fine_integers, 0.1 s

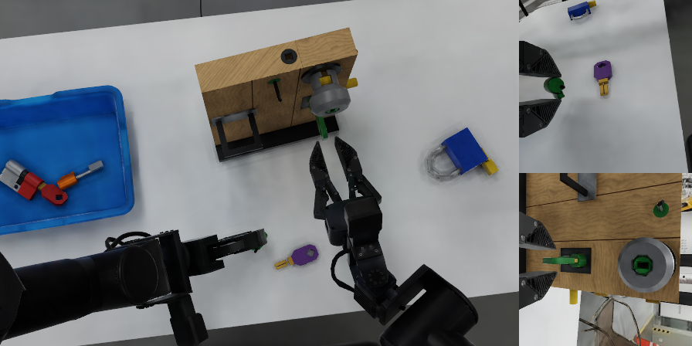R 485 -104 159, 94 10 -34, 12 -99 4, 26. L 366 33 55, 22 -69 -69, 4 71 -70, 26. Camera 233 38 1178, 22 -2 -98, -11 -99 0
48452,-10429,15948,-25301,-1847,-17881,2579,36618,3261,5485,-683,27016,-11215,2615

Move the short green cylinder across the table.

48444,-10445,15947,-25306,-1843,-17903,2592,36055,3991,5478,1355,26392,-10974,0
